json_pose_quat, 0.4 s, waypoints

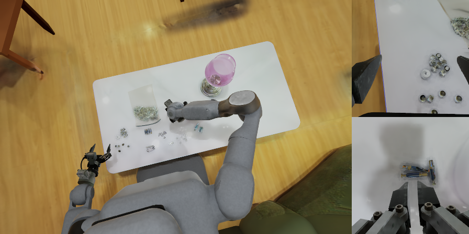R 361 -136 48, 0 0 -100, 44 -90 0, 12. L 294 335 183, 78 -20 -59, -24 -97 2, 88. Camera 193 -97 1232, 15 -3 -99, -23 -97 0
{"right": {"position": [0.361, -0.136, 0.048], "rotation": [0.001, -0.975, -0.223, -0.001], "gripper": 0.012}, "left": {"position": [0.294, 0.335, 0.183], "rotation": [0.063, 0.886, -0.102, 0.447], "gripper": 0.088}}

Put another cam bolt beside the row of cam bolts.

{"right": {"position": [0.369, -0.169, 0.053], "rotation": [0.001, -0.961, -0.278, 0.000]}}
